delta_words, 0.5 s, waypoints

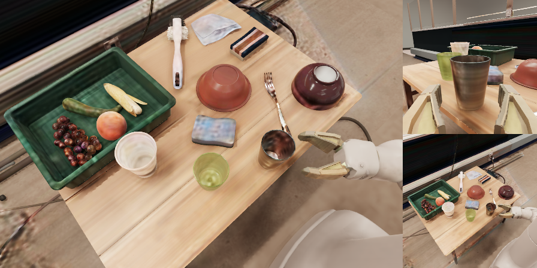R 234 556 232, -99 -6 9, 9 0 100, 99. Camera 618, -1 89 45, 100 1 0

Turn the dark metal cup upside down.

R left 52 down 11 away 4 tipaway 0 open 1
